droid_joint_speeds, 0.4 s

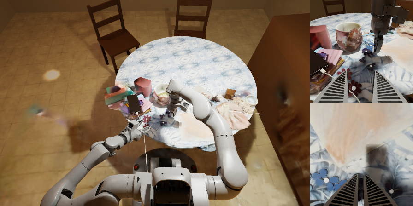R joints 26 2 -129 -46 -102 60 -42, 570 -56 33, -1 0 -100, -86 50 1, 10. L joints 109 63 -23 -148 -68 43 9, 437 138 142, 67 -47 -58, -57 -82 0, 59. Camera -122 35 1264, 54 3 -84, 2 -100 -3

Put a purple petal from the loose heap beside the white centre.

[-0.22, -0.30, 0.70, -0.23, 2.10, 0.34, 2.56, 0.95, 0.00, 0.00, 0.00, 0.00, 0.00, 0.00, 0.00, 0.50]
